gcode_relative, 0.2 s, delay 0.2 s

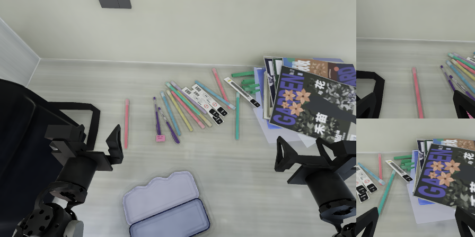R 442 -239 145, 92 2 -38, 1 -100 -2, 89. L 445 238 153, 94 0 -35, 1 -100 4, 89. Camera 304 37 550, 41 3 -91, 6 -100 -1

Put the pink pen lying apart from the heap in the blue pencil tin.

T2 G91 G1 X20.1 Y-1.8 Z-23.4 A0.8 B6.1 C2.1 S34.0
